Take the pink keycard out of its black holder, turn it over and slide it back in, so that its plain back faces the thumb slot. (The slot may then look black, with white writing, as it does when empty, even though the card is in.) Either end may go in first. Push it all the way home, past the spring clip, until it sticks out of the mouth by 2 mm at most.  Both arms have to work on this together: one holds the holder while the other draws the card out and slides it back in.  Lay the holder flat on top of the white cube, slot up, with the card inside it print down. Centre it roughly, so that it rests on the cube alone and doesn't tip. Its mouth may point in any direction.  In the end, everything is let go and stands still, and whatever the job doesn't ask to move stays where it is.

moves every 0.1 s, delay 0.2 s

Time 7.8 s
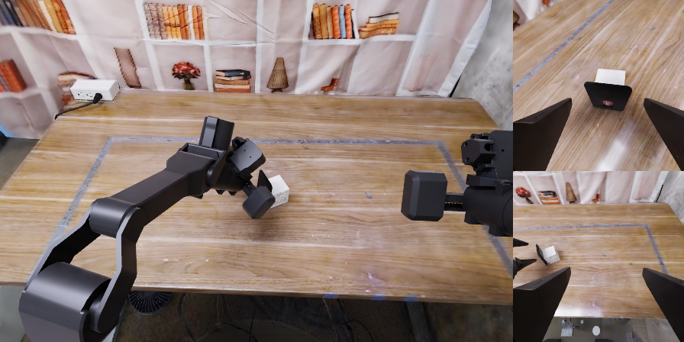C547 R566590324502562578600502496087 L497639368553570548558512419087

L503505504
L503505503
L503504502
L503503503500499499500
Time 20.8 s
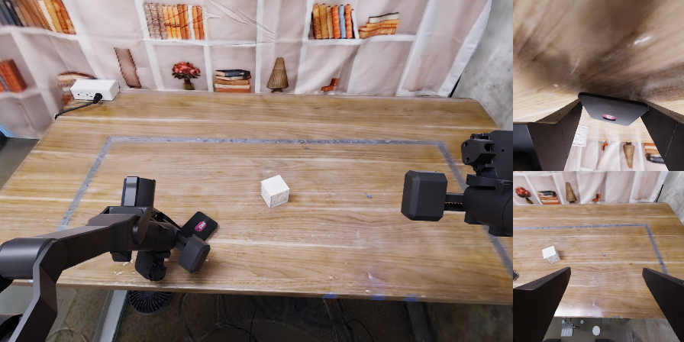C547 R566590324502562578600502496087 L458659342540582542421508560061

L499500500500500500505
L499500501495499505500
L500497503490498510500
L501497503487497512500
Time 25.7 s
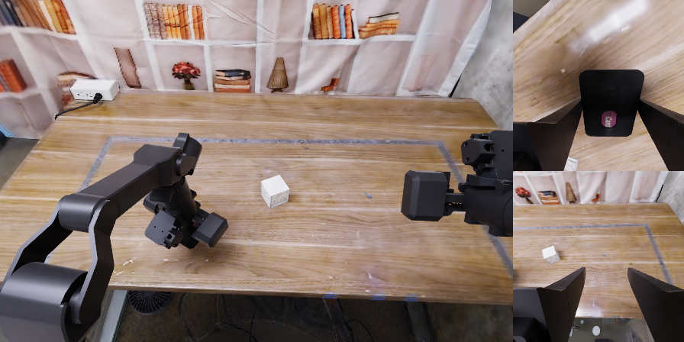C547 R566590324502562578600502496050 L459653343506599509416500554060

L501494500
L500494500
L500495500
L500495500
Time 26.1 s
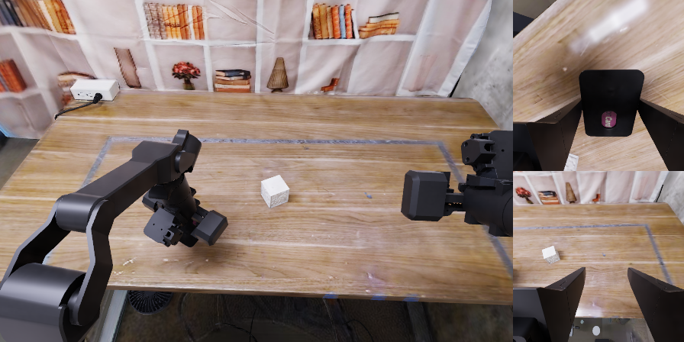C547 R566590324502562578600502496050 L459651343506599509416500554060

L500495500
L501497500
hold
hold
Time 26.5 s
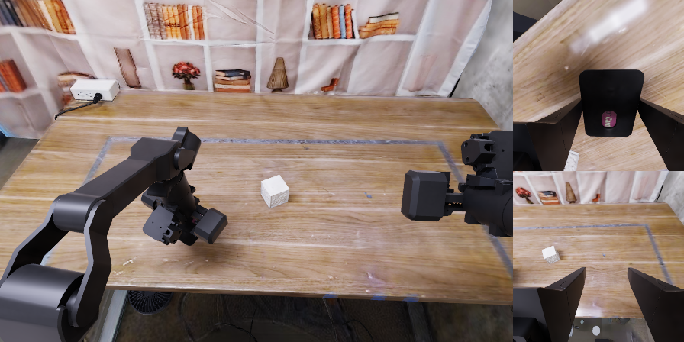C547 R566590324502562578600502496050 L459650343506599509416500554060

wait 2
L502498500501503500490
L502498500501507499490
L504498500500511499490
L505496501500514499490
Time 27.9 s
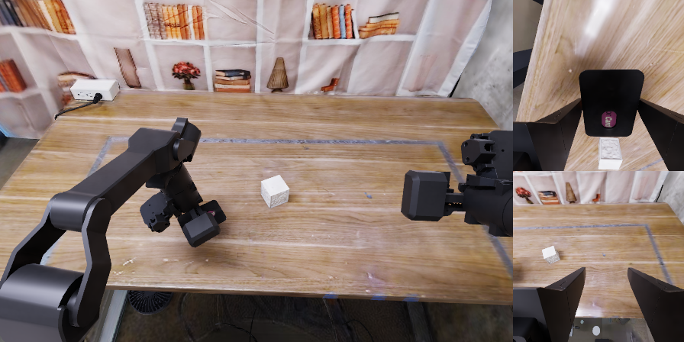C547 R566590324502562578600502496050 L464645344516598509459499591060

L510491500505528498490
L510489500506528498490
L509491500506528498490
L509491500506527497490
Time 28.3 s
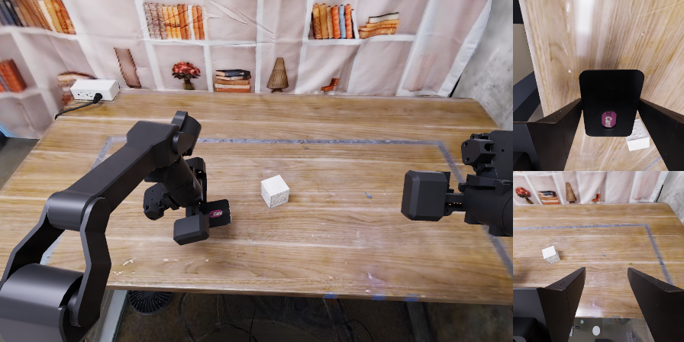C547 R566590324502562578600502496050 L468641344523597508496493600060

L508491500506526497490
L508491499507526498490
L508490499508525498490
L507491499507523498490
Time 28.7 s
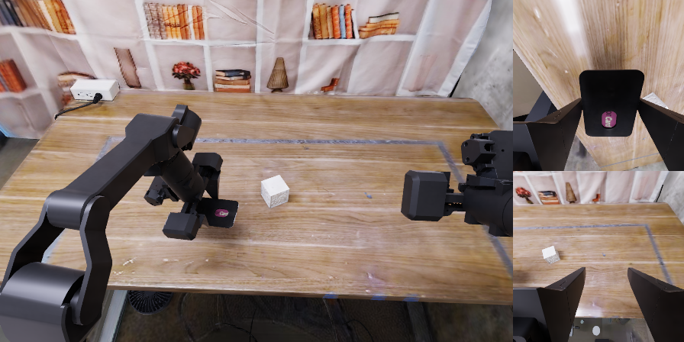C547 R566590324502562578600502496050 L471637344530595507532483593060

L506491499507520498490
L506492500506518498490
L505494499505516498490
L504494500505514498490
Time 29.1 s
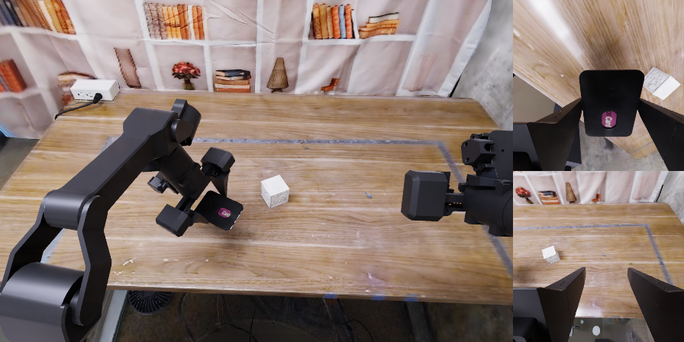C547 R566590324502562578600502496050 L474634344535594506557474578060

L503496499504511499490
L503497499503508499490
L502499500502505500490
L501499500
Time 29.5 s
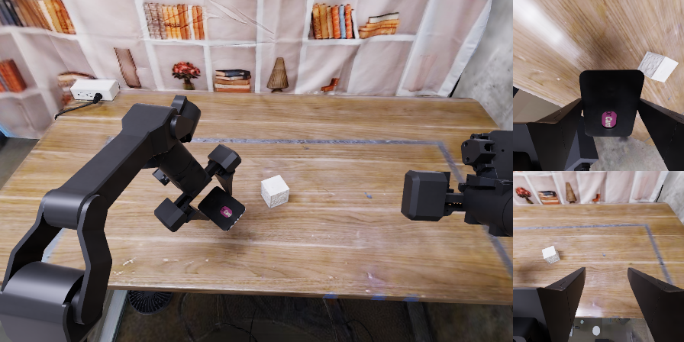C547 R566590324502562578600502496050 L475632344538592506568468566060

hold
hold
hold
hold
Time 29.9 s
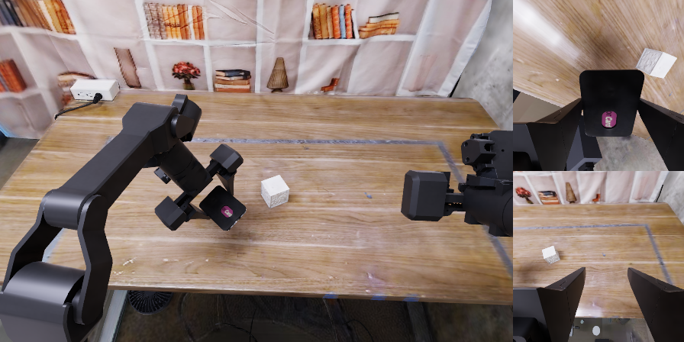C547 R566591324502562578600502496050 L476631344538592506569468565060

R498501502
R492503506501500503500
R484508513501501507500
R475511519501501511500
R467515522501502513500
R459519523501502515500
R450522523501502517500
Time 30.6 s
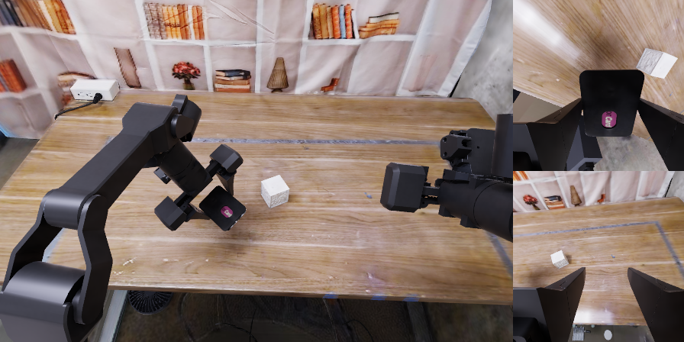C547 R556595330495561579599515495050 L476631344538592506569468565060

R444524521500501520500
R439527516499501521500
R435527510498501522500
R432530504497501522500
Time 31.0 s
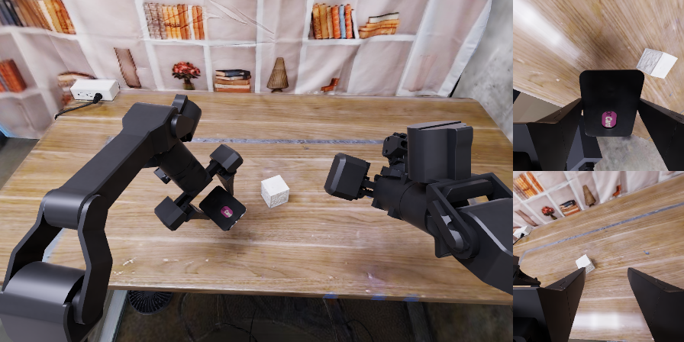C547 R535604339482558580592540493050 L476631344538592506569468565060

R434529498496501521500
R436528492495501520500
R440527487494500519500
R447526484494500518500
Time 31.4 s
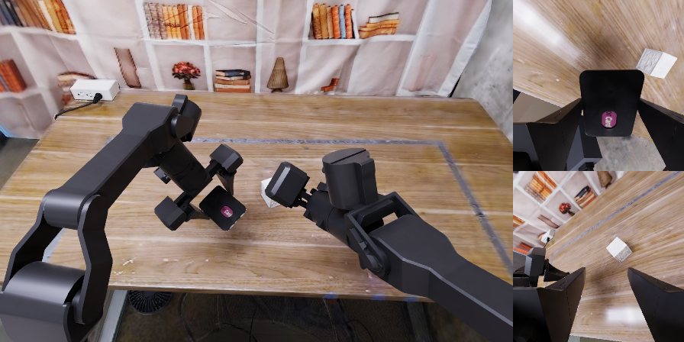C547 R508616338467554577576563488050 L476631344538592506569468565060

R455522484495500515500
R464518484495500512500
R474512488496500509500
R485508492497500506500
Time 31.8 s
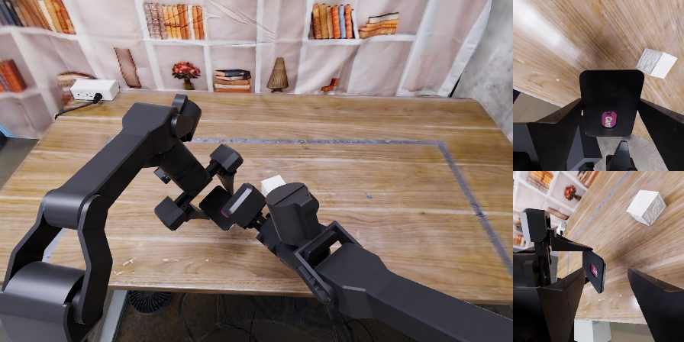C547 R489625332456551574561577483050 L476631344538592506569468565060

R494503497
hold
hold
hold
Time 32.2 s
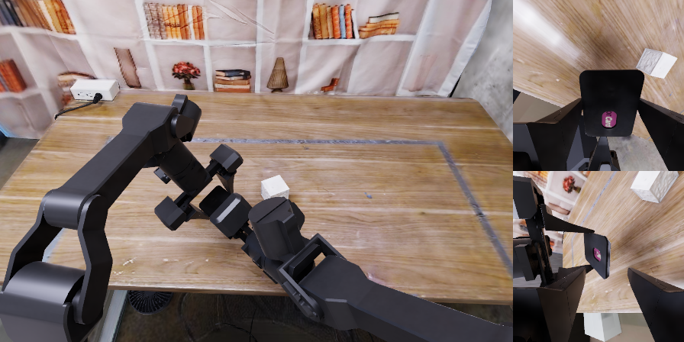C547 R486627330453551572557580481050 L476631344538592506569468565060

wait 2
R498502505
R496506510500500499500
R495506513
R495505513501501499500
R497503508
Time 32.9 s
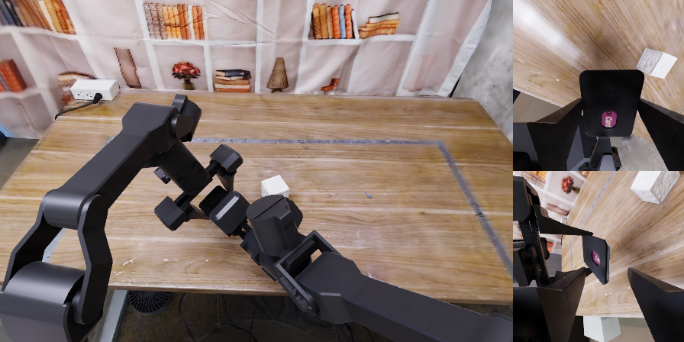C547 R485629333454551573558579480050 L476631344538592506569468565060

R496503507
R494505510
R494506512
R494506512
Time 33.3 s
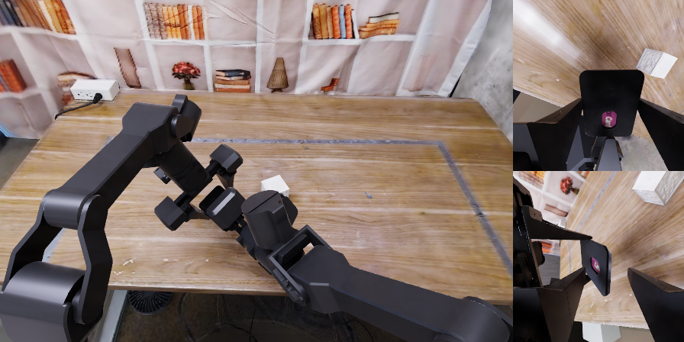C547 R483631337455551573558579480050 L476631344538592506569468565060

R497507507
R500507504
R502509502
R503510501
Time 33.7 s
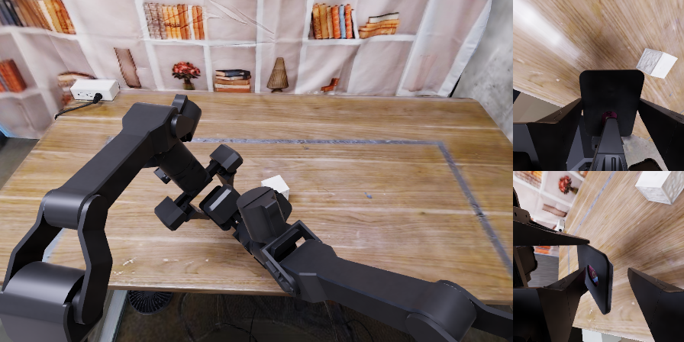C547 R482634340455551573558579480050 L476631344538592506569468565060

R503507501
R502504500
R504503497
R506503495
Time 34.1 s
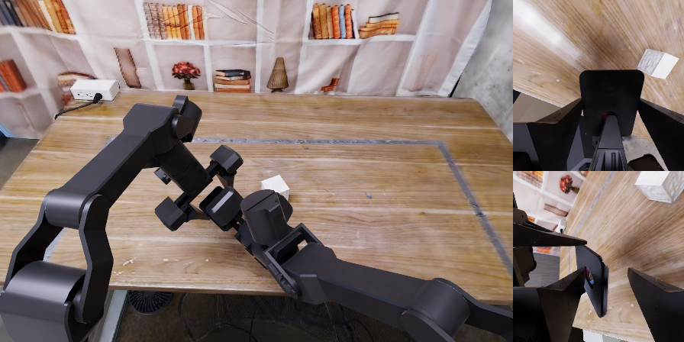C547 R482635340454550573557580482050 L476632344538593505569468565060

R508503493499501498500
R508503492
R508503492
R508503493
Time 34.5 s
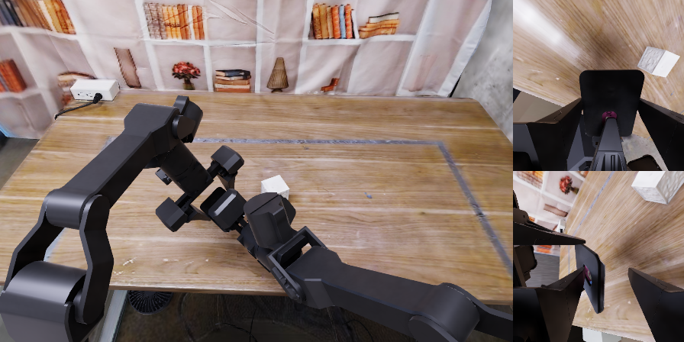C547 R484635338455550574557580481052 L476632344538592505569468565060

R505503496
R503502497
R503502497
R502497496
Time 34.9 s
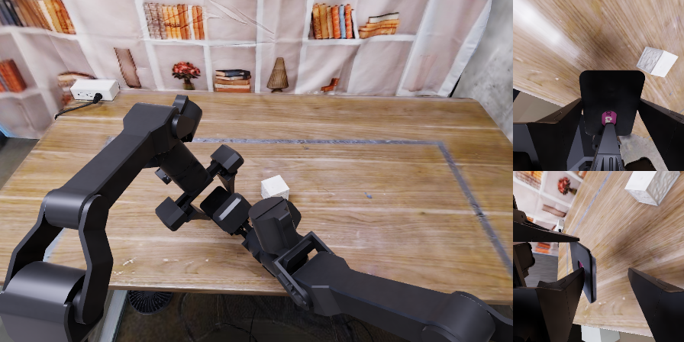C547 R486635336455551574558579481051 L476632344538592505569468565060

R500491496
R499493497
R500496498504498504500
R499494498509495509500 L502501498
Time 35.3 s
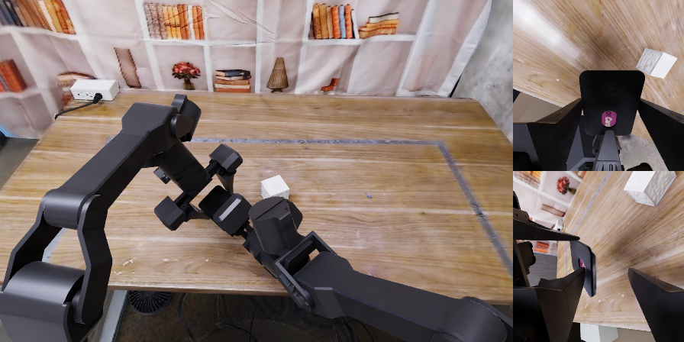C547 R486633335456552573559578480051 L475631344537593506569468565060

R499494497512494511500 L501502499
R499494497512494511500
R500495497511494511500
R501495497511494511500
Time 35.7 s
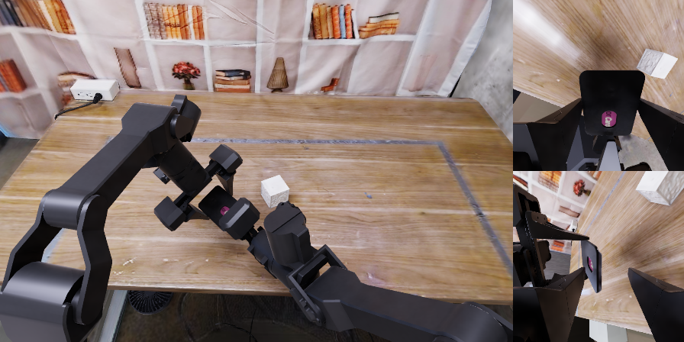C547 R486631334445535576548588495051 L475632344538592506569468565060

R500496496511494510500
R500495497512494511500
R500497498507496506500
R500499499502499502500
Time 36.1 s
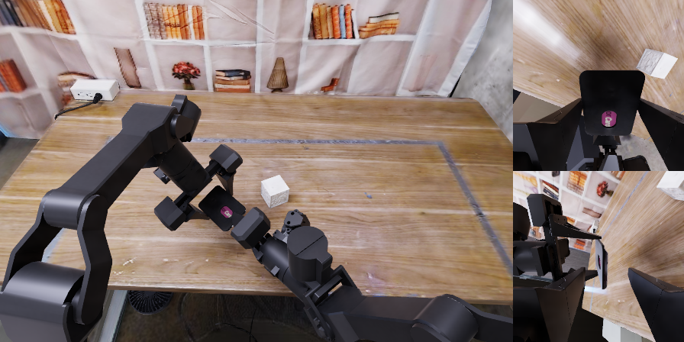C547 R486629333435514575534593512051 L475632344538592506569468565060

hold
hold
hold
hold
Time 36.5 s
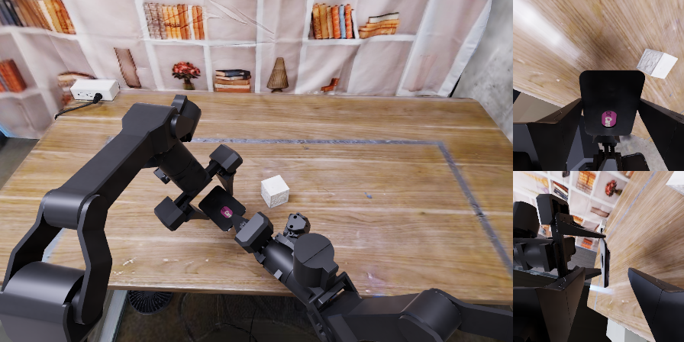C547 R486629333434511574532593514051 L475632344538592506569468565060

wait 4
R501500500496502496500
R501500498492504492500
R501498498490505491500
R502498498489505491500
R502498499489505491500
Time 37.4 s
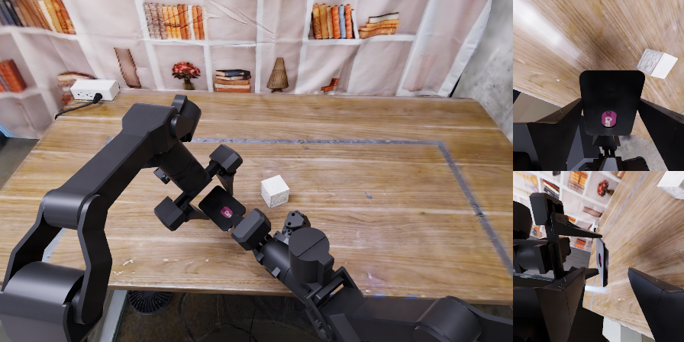C547 R486629332439523576540591504051 L475632344538592506569468565060

R502499498489506490500
R502498498490506490500
R502499498489505490500
R502499499494503495500
